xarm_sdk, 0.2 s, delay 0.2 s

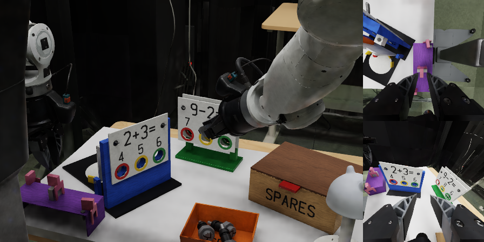R 400 -234 197, 45 70 -55, 89 -43 17, 31. L 244 65 143, 1 -11 -99, -100 -2 -1, 20. Camera -434 -465 611, 86 30 -42, 33 -94 0
right.set_servo_cartesian([399.6, -234.2, 197.4, 163.1, -54.6, 77.9])
right.set_gripper_position(328)
left.set_servo_cartesian([244.3, 64.7, 143.5, -179.4, -6.3, -89.1])
left.set_gripper_position(214)

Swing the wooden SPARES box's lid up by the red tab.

right.set_servo_cartesian([388.6, -266.4, 185.6, 171.2, -61.4, 55.7])
right.set_gripper_position(384)
left.set_servo_cartesian([244.7, 65.4, 143.2, -179.3, -6.2, -89.1])
left.set_gripper_position(216)
